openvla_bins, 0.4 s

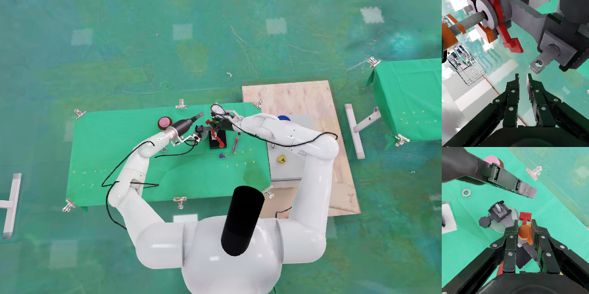R -42 -131 1228, -52 -14 84, 60 -76 24, 20. L -109 -176 1308, 52 -47 72, -67 30 68, 12. Camera 1415, 0 -30 -95

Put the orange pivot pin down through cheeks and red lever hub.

128 129 131 128 128 128 0 128 128 128 128 128 128 32
